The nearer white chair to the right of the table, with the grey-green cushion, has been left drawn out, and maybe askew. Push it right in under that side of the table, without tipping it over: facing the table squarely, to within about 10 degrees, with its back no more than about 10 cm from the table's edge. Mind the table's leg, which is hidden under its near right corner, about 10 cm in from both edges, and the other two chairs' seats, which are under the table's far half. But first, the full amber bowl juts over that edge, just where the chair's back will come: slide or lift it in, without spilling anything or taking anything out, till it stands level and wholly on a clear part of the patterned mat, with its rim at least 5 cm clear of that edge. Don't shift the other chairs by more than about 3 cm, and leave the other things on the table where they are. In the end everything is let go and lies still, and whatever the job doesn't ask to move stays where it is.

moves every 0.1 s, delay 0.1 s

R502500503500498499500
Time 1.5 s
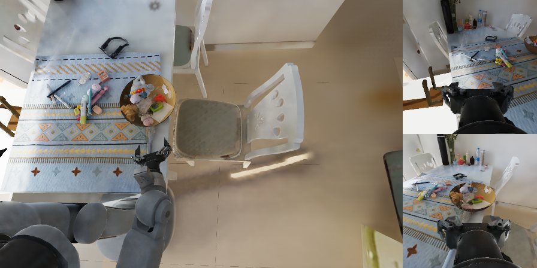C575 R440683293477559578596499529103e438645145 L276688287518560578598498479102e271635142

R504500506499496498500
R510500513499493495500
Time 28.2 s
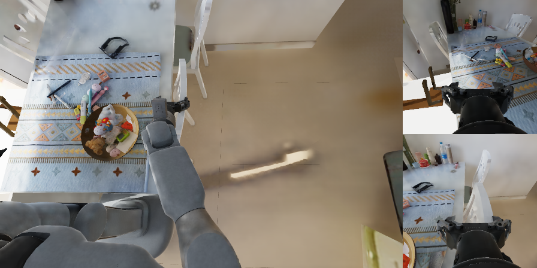C575 R459681341500566575600502498103e501596210 L276688287518560578598498479102e271635142

R481498498500497502500
R485498498500497502500
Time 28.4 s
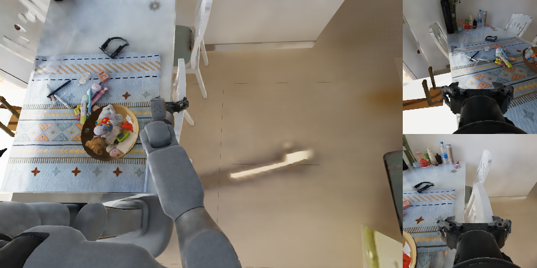C575 R459682341501566575600502497103e501596211 L276688287518560578598498479102e271635142

R489499497500496502500
R495498497500496502500
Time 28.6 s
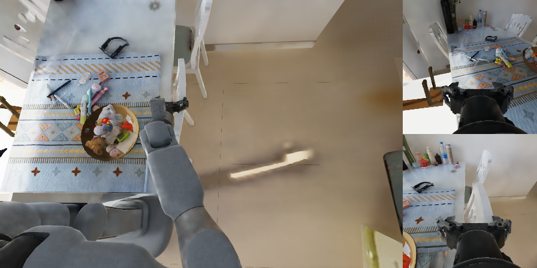C575 R459682341500566575600502498103e501596210 L276688287518560578598498479102e271635142

R502497497500497502500
R507488497
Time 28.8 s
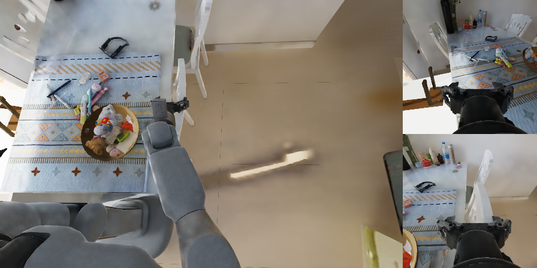C575 R459681340497566575600504501103e501598207 L276688287518560578598498479102e271635142

R512479497
R511466492
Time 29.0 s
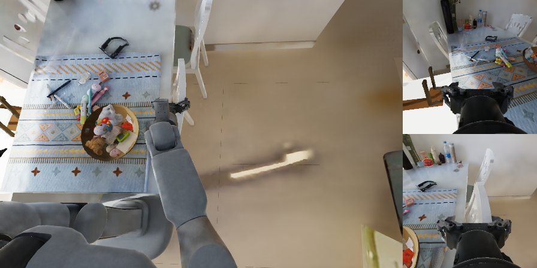C575 R462678339496567574600504501103e500600202 L276688287518560578598498479102e271635142

R507461485
R503462480
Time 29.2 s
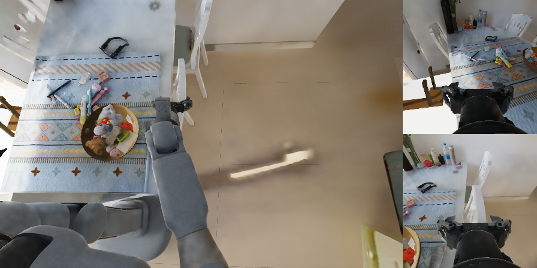C575 R464671335497567574600504501103e498605195 L276688287518560578598498479102e271635142

R501467477
R500477482e492502474
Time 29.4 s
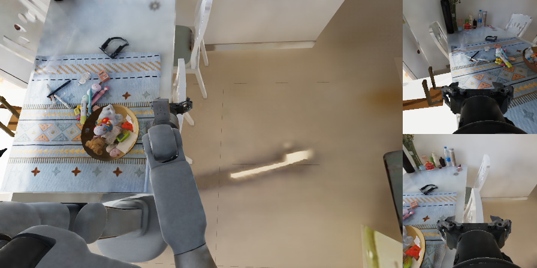C575 R464665330496567574600504501103e496608188 L276688287518560578598498479102e271635142

R499484488e496493484
R499494492
